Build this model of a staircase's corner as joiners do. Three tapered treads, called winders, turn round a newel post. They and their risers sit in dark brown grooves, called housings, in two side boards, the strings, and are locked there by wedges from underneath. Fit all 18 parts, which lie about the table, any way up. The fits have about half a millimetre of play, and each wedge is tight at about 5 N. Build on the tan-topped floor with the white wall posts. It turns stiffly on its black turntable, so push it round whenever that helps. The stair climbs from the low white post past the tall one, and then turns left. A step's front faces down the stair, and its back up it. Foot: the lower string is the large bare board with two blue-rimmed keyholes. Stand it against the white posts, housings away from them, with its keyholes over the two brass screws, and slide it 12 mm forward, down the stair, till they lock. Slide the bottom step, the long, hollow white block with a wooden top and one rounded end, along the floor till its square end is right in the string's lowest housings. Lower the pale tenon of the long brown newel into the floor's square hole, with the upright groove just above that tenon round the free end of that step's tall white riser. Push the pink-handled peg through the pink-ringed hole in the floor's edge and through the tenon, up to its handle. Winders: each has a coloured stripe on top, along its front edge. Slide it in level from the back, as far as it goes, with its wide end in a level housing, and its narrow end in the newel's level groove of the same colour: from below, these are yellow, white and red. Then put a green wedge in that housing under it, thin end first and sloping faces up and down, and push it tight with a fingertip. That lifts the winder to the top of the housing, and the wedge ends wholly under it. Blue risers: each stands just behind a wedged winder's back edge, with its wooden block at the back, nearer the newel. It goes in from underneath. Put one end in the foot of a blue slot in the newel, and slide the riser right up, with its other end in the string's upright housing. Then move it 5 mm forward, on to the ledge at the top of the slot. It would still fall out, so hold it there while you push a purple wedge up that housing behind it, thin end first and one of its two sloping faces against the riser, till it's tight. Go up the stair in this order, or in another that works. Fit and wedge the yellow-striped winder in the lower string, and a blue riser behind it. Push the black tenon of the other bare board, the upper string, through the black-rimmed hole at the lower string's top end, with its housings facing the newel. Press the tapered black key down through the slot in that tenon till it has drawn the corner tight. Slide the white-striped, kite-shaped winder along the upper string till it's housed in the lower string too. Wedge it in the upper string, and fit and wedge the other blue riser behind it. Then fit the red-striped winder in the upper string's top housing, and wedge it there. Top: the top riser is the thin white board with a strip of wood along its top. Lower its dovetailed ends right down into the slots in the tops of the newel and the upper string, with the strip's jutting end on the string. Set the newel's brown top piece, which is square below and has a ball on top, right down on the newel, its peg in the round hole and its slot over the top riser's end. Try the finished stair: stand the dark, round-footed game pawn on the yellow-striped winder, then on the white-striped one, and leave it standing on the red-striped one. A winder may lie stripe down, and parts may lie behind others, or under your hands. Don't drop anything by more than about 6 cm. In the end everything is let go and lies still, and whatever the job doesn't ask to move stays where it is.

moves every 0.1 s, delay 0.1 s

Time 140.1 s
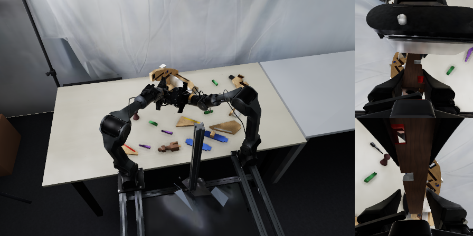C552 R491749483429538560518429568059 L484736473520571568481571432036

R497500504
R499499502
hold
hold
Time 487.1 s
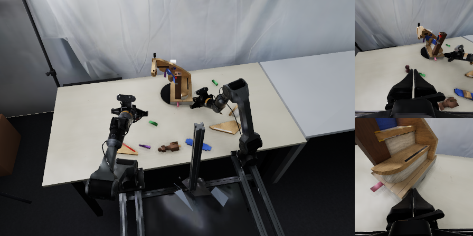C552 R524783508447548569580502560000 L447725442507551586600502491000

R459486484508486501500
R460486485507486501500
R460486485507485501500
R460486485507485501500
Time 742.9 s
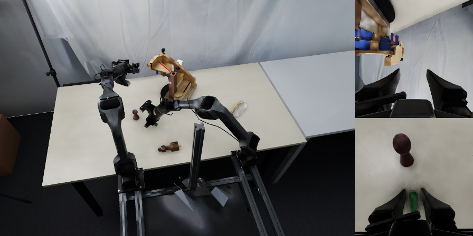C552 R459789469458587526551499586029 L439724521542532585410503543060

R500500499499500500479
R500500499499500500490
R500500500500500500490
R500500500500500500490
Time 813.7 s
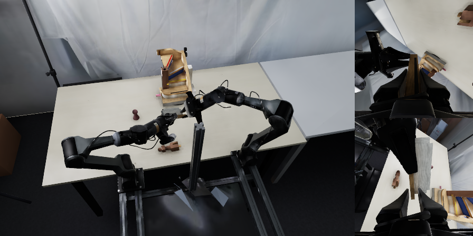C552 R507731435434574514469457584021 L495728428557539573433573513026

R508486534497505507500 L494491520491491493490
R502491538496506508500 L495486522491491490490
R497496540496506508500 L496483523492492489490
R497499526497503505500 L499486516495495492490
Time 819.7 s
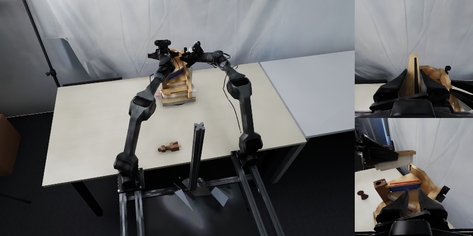C552 R505727539416530544544491589021 L477712536483528595599503517026

L494500501502497498490
L494502501502498499490
L495505500
L496503500
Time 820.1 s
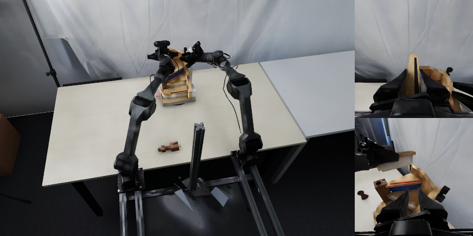C552 R505727539416530544544491589021 L476714537481527594598502519026

L497498500
L497493500
L498492500
L497492500
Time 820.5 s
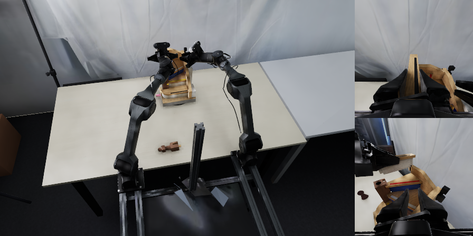C552 R505727539416530544544491589021 L475715537481527594598502519026

L497492500
L498492500
L498492500
L498492500
L498492500
L498492500
L498493500
L498493500
L499494499
L499494499
L500494499
L500494499
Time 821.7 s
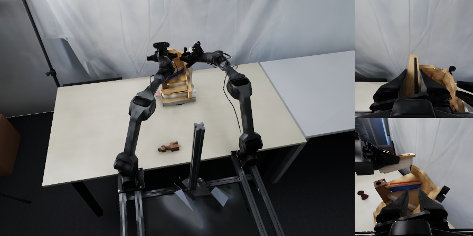C552 R505727539416530544544491589021 L475715537481527594598502519026

L500494499
L500495499
L500494499
L500495499
L500495499
L499494499
L500494499
L500495499
L499494499
L500495499
L500495499
L500494499
L500495499
L500494499
L500494499
L500494499
L500495499
L500495499
L500495499
L499497499501499498490
L499499499
L499499499501499497490
L499499499501498497490
L499501499
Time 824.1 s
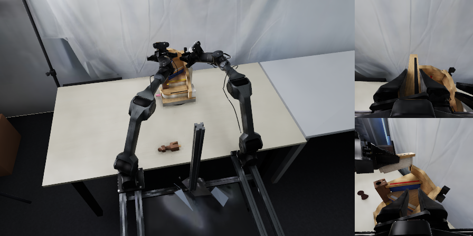C552 R505727539416530544544491589021 L475715537481526595598499520026

L499502499
L499502499
L499503499
L499503499
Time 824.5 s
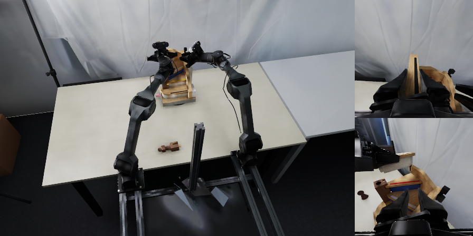C552 R505727539416530544544491589021 L475714537481525595598497521026

L499503499
L499503499
L499503499
L499503499
L499503499
L498503499
L498503499
L498502499
L499501499
hold
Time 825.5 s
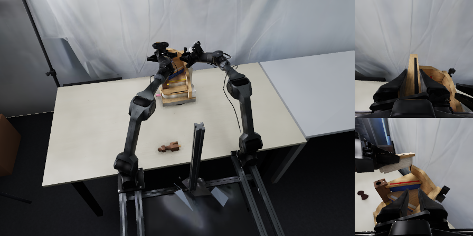C552 R505727539416530544544491589021 L474715537480526594598498521026

hold
L498501499
L498501499
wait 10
L500502500
L500504500499500500490
L500505500
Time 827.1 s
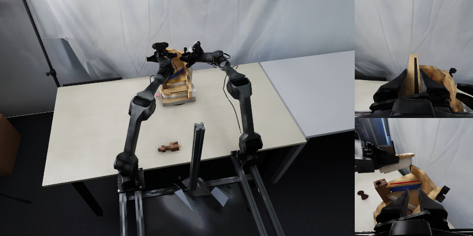C552 R505727539416530544544491589021 L474716537480526594598498522026

L501505500
L501508500
L501509500
L501507500
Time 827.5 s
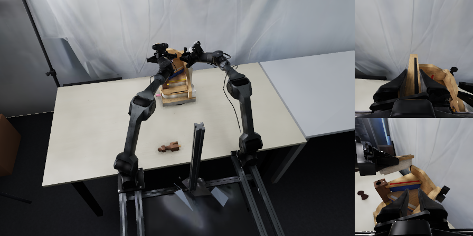C552 R505727539416530544544491589021 L474717536479527594597498522026

L502509501
L503512501
L503512501
L504515501
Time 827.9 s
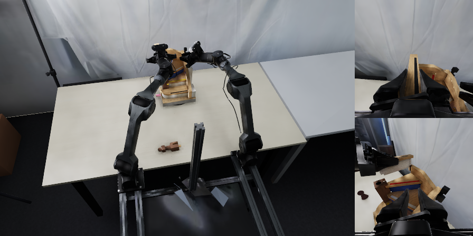C552 R505727539416530544544491589021 L473717536479525594597498523026

L504517501
L504517501497501499490
L504517502497501500490
L504516502497501500490
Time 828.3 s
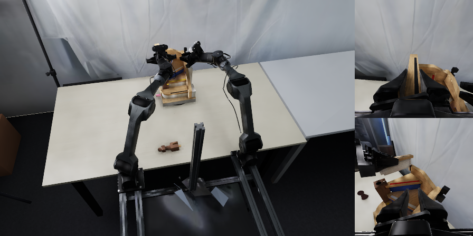C552 R505727539416530544544491589021 L473717536479524595597498522026

L504516502497501500490
L504516502497501500490
L504516502497501500490
L504516502497501500490
L504516502497501500490
L503515501497501500490
L503515501497501500490
L500500500500500500490
hold
L500502500
L500502500
L500499500
L501496500
L501493500501501500490
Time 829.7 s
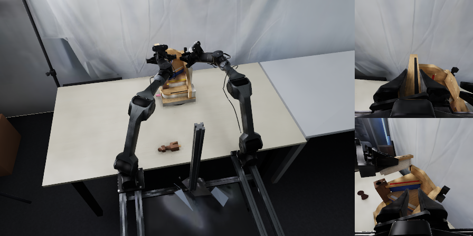C552 R505727539416530544544491589021 L473717536479524595597498522026

L501490500
L501488500
L501485500
L501483500503501499490
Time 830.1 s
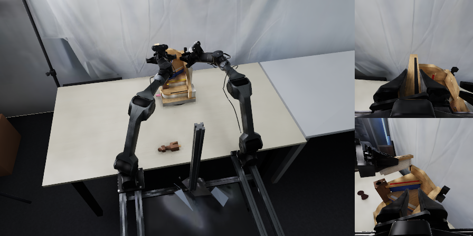C552 R505727539416530544544491589021 L474717536479525595598498522026

L500481499504501499490
L500480500503501499490
L501478500
L503479501501501499490
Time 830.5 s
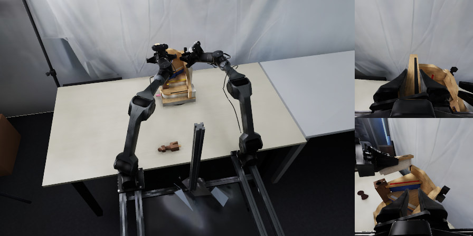C552 R505727539416530544544491589021 L474716536480525595598498521026

L503484501
L502491501500501499490
L501495501500500500490
L500494500
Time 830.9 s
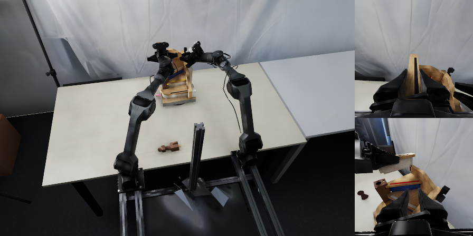C552 R505727539416530544544491589021 L475716537482527595598497520026

L499493500500500500490
L499494500
L499494500
L499493500
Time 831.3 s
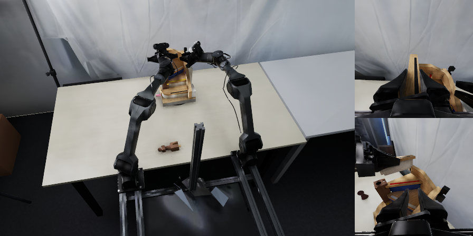C552 R505727539416530544544491589021 L475717537482528594598498520026

L499493500
L499493499
L499493500
L499493500
L499493499
L499493500
L499493500
L499493500
L499493500
L499493499
L499494500
L499494500
L499494499
L499494499
L499494500
L499494500
L499494500
L499494499
L499494499
L499494500
L499494500
L499494499
L499494499
L499494500
L498495500
L497495499
L497496499
L497497499500499500490
L498497499
L497498499
L497498499
L497499499
L497499499
L496500499
L496501499
L496501499
L496501499
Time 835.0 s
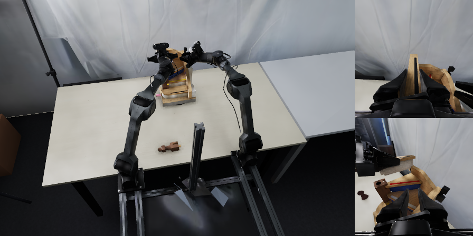C552 R505727539416530544544491589021 L475717537482528594598497520026

L496501499
L496501499
L496501499
L496501499
